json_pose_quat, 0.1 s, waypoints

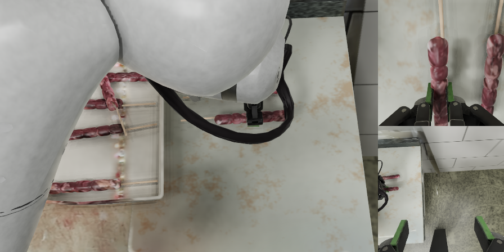R 350 -315 550, 48 1 -88, 0 -100 -1, 91. L 468 8 42, -3 1 -100, 100 6 -3, 20. Camera -8 5 856, 48 14 -86, 6 -99 -12
{"right": {"position": [0.350, -0.315, 0.550], "rotation": [0.004, -0.969, 0.002, -0.248], "gripper": 0.091}, "left": {"position": [0.468, 0.008, 0.042], "rotation": [0.012, -0.685, -0.728, 0.008], "gripper": 0.020}}

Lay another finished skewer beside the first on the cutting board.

{"left": {"position": [0.479, 0.005, 0.027], "rotation": [0.003, -0.674, -0.739, 0.001], "gripper": 0.000}}
